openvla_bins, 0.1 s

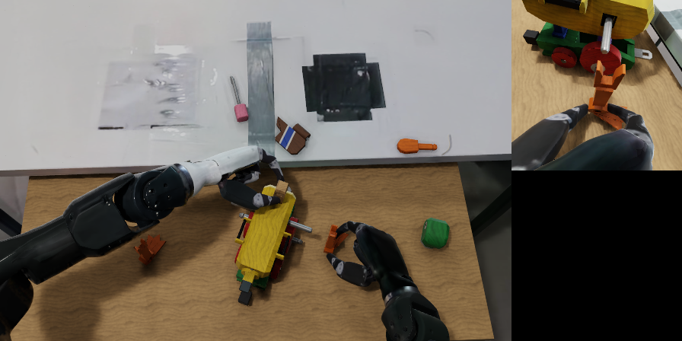R 132 134 968, -67 10 73, 21 -93 31, 24, tips 0 103 169, 1 146 186, -13 98 116, -31 103 119, -51 105 116. L 37 34 891, 88 44 19, 33 -84 42, 20, tips 37 94 173, 37 133 183, 37 94 119, 53 96 115, 70 102 112. Camera 905, 0 -42 -91

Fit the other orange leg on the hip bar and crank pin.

125 130 129 127 129 131 0 128 128 128 128 128 128 128 128 128 128 128 128 128 128 128 128 128 128 130 128 129 0 128 128 128 128 128 128 128 128 128 128 128 128 128 128 128
